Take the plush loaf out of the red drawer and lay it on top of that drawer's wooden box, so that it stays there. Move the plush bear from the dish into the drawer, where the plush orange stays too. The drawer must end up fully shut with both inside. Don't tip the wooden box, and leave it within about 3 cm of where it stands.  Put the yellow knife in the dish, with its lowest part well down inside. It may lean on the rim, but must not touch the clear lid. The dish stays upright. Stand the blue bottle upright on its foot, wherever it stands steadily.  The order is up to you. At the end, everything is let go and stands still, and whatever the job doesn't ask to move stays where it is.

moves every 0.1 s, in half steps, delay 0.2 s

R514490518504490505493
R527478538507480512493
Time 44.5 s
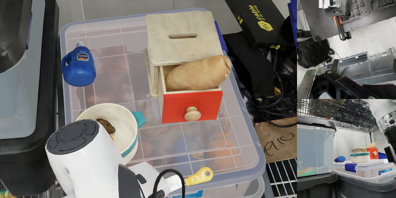C551 R499702317524596486405527517085e501589218

R544466557512470519495
R556456570516464522500
R546458557512470519500
R541456556513468520500
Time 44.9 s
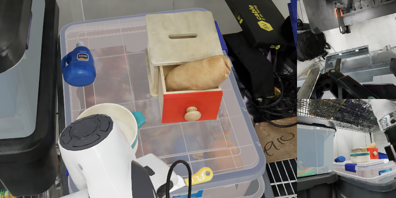C551 R504700324520598492402521506078e502589218

R539456561516466522500
R531462552515470520500
R539458555515468520500
R541456561516464522500
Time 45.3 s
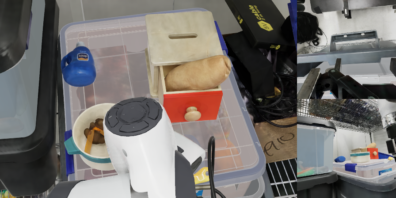C551 R511695332512599501401512492078e504589218

R534462553514470518500
R539460560515468520500
R542462567518464521500
R533470558514470518500
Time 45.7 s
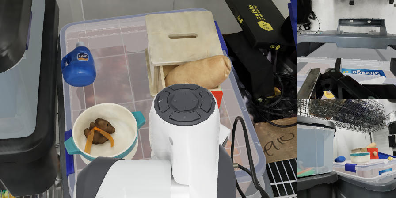C551 R516690338503600508402505479078e506589218

R540468563517468519500
R541466571519464520500
R530472561515472515500
R537468567518468516500
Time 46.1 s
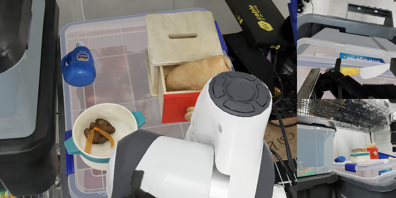C551 R522684345491598516407497462078e508590221

R537466571519464518500
R542460578523458523500
R547456580523456523500
R549456579525454522500
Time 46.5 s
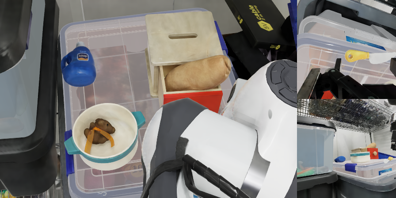C551 R527680354479595523415494447078e510590227

R547456580527454521500
R544456581527454521500
R541458580527454521500
R537458582529452522500
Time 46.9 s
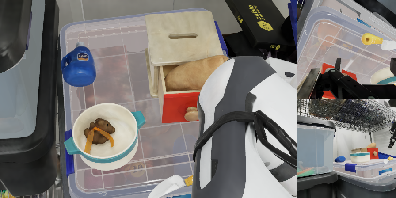C551 R534673363462588528429493430078e513592236

R535460583529452522500
R534462584530454520500
R534462584530454520500
R527462584530454520500
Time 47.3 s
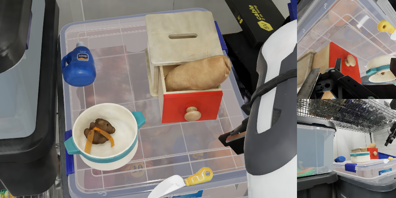C551 R538667372446579530447496415078e517597248

R523464584530454520500
R518474566523464514500
R513478562521468513500
R507478558520470511500
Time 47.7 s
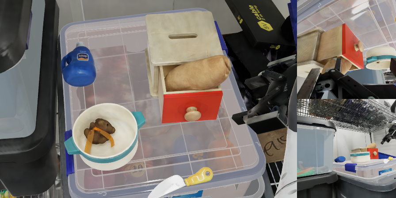C551 R541663381433569527465504406078e523605260

R506474554520472511500
R507476547517476510500
R508480540515480509500
R506482534512482508500
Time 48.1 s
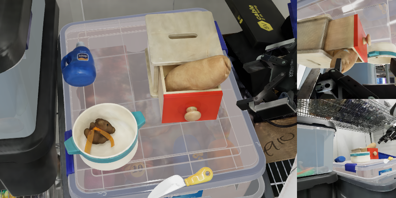C551 R541660387427564524477509403078e529613268

R504482531511484506500
R504482529511484506500
R504482529514484507500
R505484526511486506500
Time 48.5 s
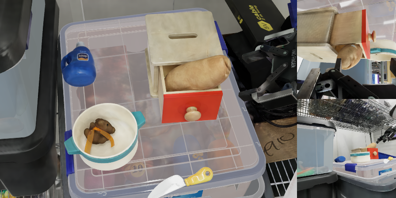C551 R541659390424561521482512402078e533619273

R506490519509490505500
R506492515508492503500
R504492509506494504500
R503490507506496504500
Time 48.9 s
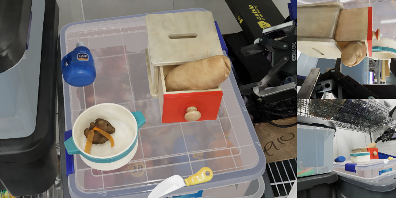C551 R542658393422559519487515402078e537626276

R502488506504498505500
R502488504
R501492502
R501496502
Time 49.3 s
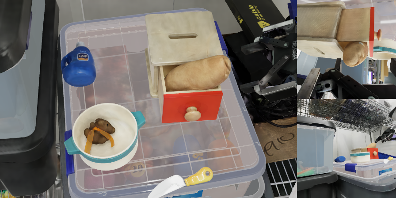C551 R542658393421558519488516402078e538628277

hold
hold
hold
hold
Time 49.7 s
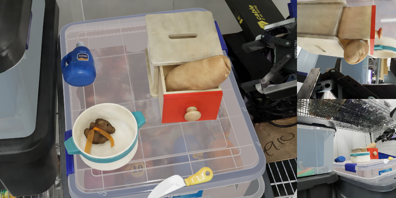C551 R542657394420557519489517402078e539629278

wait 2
R487502510503500492500
R475504522504500485500
R462516527506500482500
R455528526504500483500
R455538517503500486500
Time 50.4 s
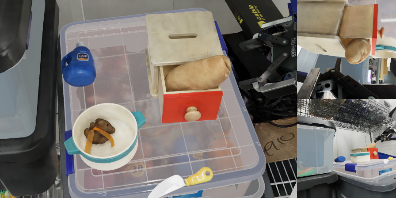C551 R540657395421558519489518402078e538629278

R457546507502500488500
R463548500501500491500
R464548496501502491500
R476534491501502491460
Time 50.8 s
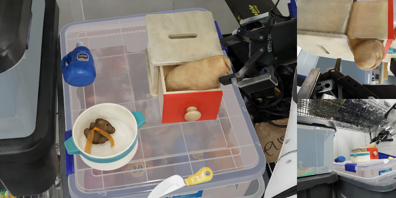C551 R531662401422559520490519402078e533628280

R487522486501500491460
R497512482501500491460
R503508486502502490460
R502508488502502490460
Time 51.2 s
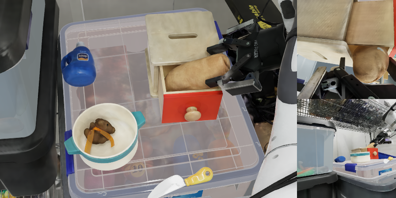C551 R528665401422559519490519402061e531626280

R502508490502502490460
R501510491501502491460
R498512490498502496460
R499514492497500499460
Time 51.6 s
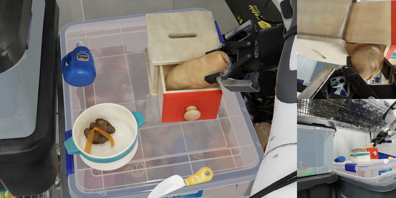C551 R528664401424562521491521403046e530624278

R501516493
R502516495
R503512497
R502506499
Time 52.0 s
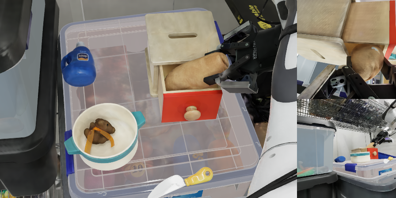C551 R528665400425562521490521403046e529622277

R502478495498500505490
R502452490498500512490
R502434490500500526490
R501420491502500540490
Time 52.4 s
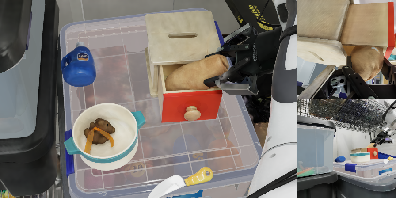C551 R528665399425562521490521403046e529622277

R498420496501500548490
R496426500502500549490
R493446505500498537490
R493464509499498524490
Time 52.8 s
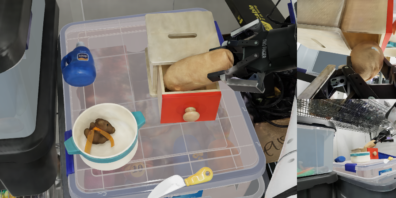C551 R529657397416550522486520403046e532622276

R494472511498498516490
R494474511499498513490
R496472511498498512490
R499474509498500512490
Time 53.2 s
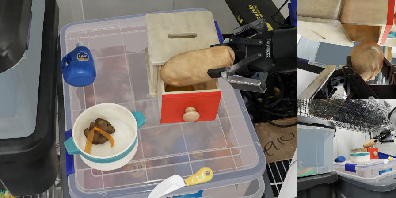C551 R528656397413544522486520403046e534623276

R504476509499500509490
R506480508
R505480507
R500484504
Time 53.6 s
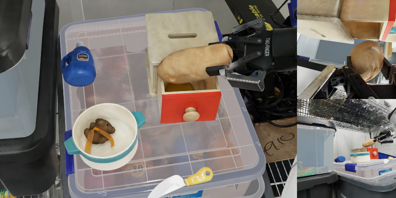C551 R528655398411540521485517403046e535625277

R497488503
R496494502
hold
R499506498
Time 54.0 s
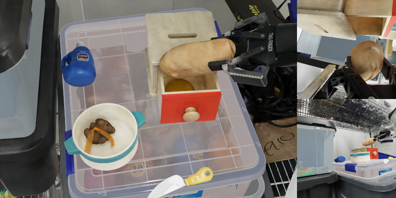C551 R528652398411540521485518403046e537627277

R499506498
R499506498
R499504498
hold
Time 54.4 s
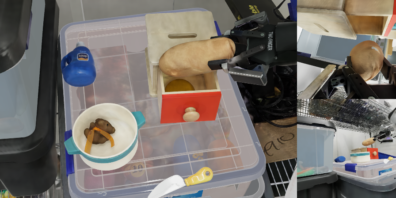C551 R528652398411540521485518403045e536627277

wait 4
R498494510495506504490
R496486521489510511490
R493480540483518520490
R492476558479524527490
R493484575476526530490
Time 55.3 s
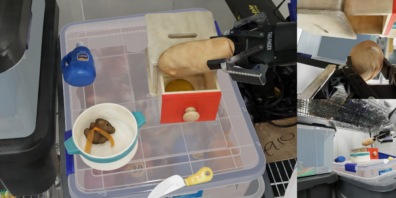C551 R528651399410537522482513403045e537628278

R492492584475528533490
R495504589475528533490
R496514588477528532490
R500510567483520522490
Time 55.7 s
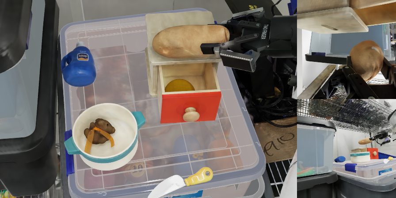C551 R526650407409529529470498405045e537631280

R502512560484518520490
R503510553486518519490
R504510550488518518490
R504508544489516515490
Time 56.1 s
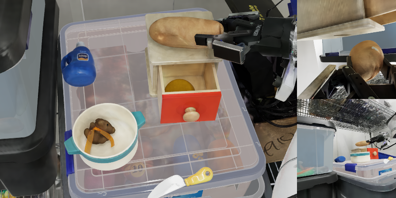C551 R525655416409522536461483410045e537637283

R504510535492512512490
R505508528495510509490
R506508524497508508490
R505506522497508508490
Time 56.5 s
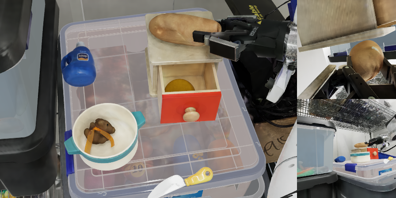C551 R524658420410519539457476413045e537639284

R505508522497508508490
R503508523497508508490
R504506520499506507490
R505504517500506504490
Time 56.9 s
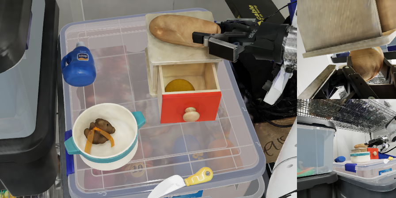C551 R525659421410518540456474414045e537640285

R504504515500506504490
R506502515501506502526
R506502515501504502526
R506502513501504502526
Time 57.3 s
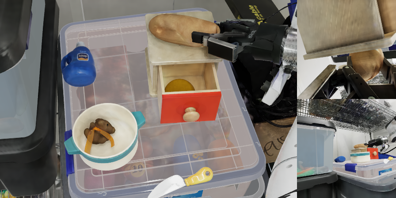C551 R524660422410517540456473414045e537641285

R505500511501504502519
R503496507501502502510
R502492504
R503492501
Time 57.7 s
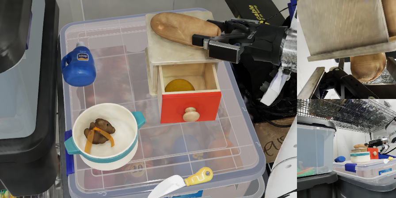C551 R525661423411517542455473415070e537641285

R503494501
hold
hold
hold
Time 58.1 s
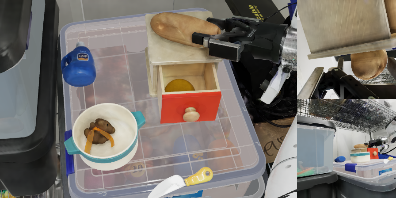C551 R525660424411517542455473415071e537641285

hold
hold
hold
hold
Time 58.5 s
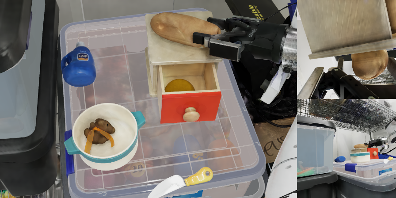C551 R525660424411516543454473415071e537642285

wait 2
R519474494
R540446492
R550432481499508487500
R552432474498514475500
R524454449493516459500
R496470425490518450500
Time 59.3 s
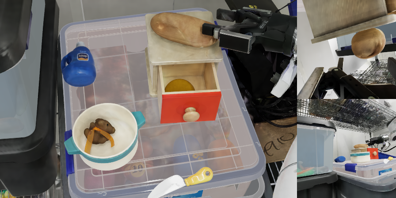C551 R532651423412517545452475416071e538639283

R466494406486516447481
R448512389486512447481
R446530384487510454484
R443548383486506458493
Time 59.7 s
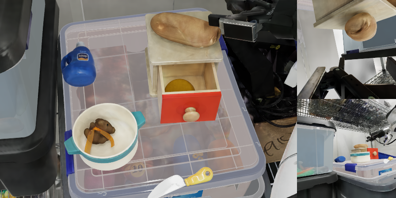C551 R530644418422537550441483421058e532623276

R443558383486504458500
R442560384486502458500
R458548407492502466500
R455544410491502469500
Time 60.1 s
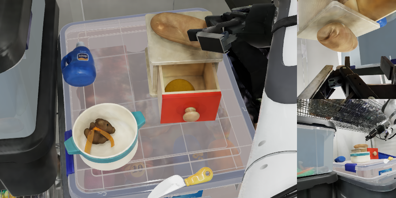C551 R521648407431553548437487423051e521607264

R456548412490500467500
R448554409486500462500
R459542424489502470500
R451540427489502470500
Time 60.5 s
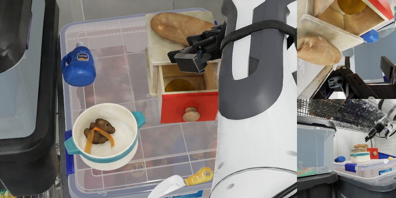C551 R512654399438564545436492424051e515600256

R450544428488500468500
R442552425485500465500
R456540438490500472500
R453540440489500470500
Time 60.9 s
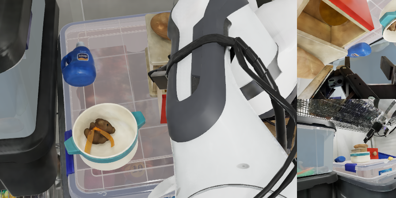C551 R504659393447575541436496424051e511597250

R453542440488500468500
R448548440485500465500
R438548442484498463500
R442546446485498465500
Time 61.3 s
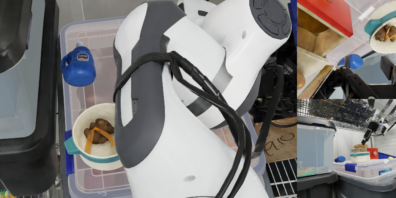C551 R494665387457583534436498424051e507595247

R452540453488498468500
R467532460491498473500
R488522468496498480500
R495518472497498482500
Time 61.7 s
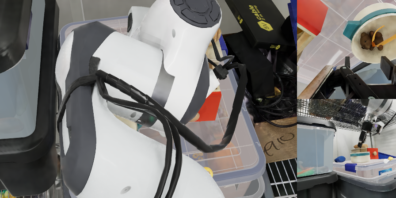C551 R483671383469591527437501423051e504595246

R498518475495498483500
R493518475495498483500
R492518475493498483500
R492520475493498483500
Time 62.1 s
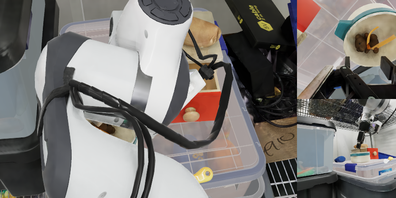C551 R481672382474593525437503423051e503595246

R492520477494498485500
R494518481494496485500
R497516482494496485500
R502512484495496489500
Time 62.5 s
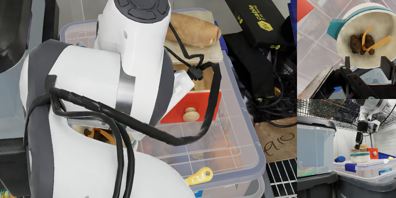C551 R478674380478595522437503423051e502595247

R505508487496498491500
R509504490499498492500
R511504491499498492500
R511502491499498492500
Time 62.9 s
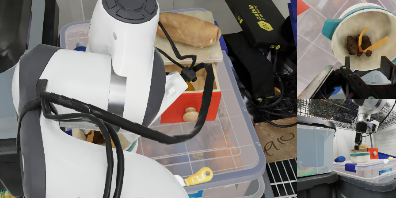C551 R477675379479595521437503423051e502595247

R511502491499498492500
R507502491498498494500
R505500491
R504500494
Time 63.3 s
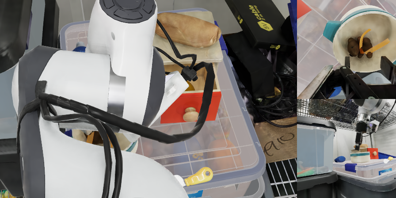C551 R478676379481596521437505422051e502595247

R503498497
R503498497
R501498497
R501496497
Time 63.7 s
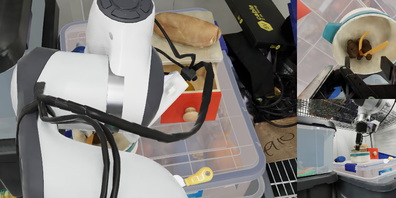C551 R478676378482596520438505422051e502595247

R501496497
hold
hold
hold
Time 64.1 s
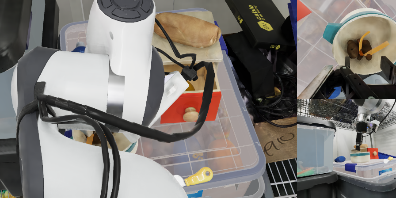C551 R478676378482596520438505422051e502595247

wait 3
R495526504502496499500
R492546508502492499500
R493550509502492499500
R492556517502492499500
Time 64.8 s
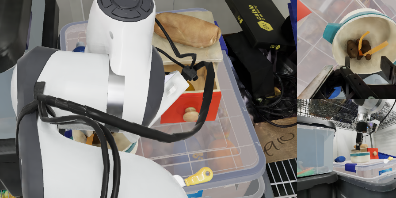C551 R478676378482596520438504422051e502595247

R493554520504494500500
R492550523504494500500
R493538518504494500500
R493534518504494500500
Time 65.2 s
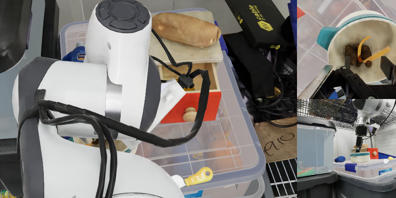C551 R477684378482597518439504421051e501596249

R492528517505494502500
R494528516505496502500
R494530516505496502500
R492530517505496502500
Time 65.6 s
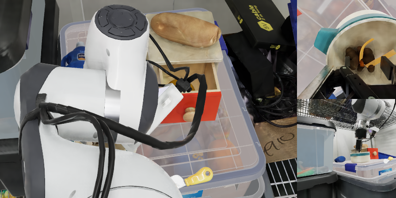C551 R477687379483597518439504421051e501597251

R489530515505496502500
R491526515505496502500
R492520512505496502500
R492514512505496502500
